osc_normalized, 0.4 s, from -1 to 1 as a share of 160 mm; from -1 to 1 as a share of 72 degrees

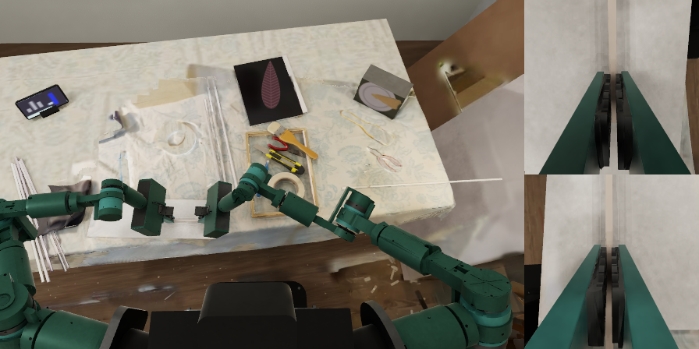R 332 167 37, 2 50 -87, 100 -4 0, 4. L 336 277 31, -1 -26 -96, -100 3 1, 4. Camera 2 -15 1155, 40 -1 -92, -1 -100 1

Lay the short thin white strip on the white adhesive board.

[0.006, 0.017, -0.018, 0.000, 0.000, 0.000, 1.00, 0.004, 0.016, -0.018, 0.000, 0.000, 0.000, 1.00]
